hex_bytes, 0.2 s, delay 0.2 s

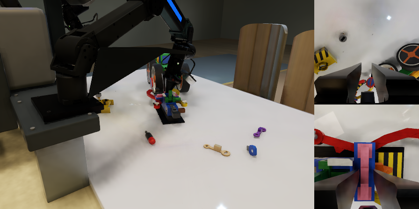R 37 302 882, -27 96 -3, -19 -2 98, 21. L -306 159 1044, 33 91 26, 34 -37 87, 18. Camera 383, 0 37 93, 100 0 0

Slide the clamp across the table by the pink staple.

80E7D46F87FB81881CBD3800800800800800800CDF
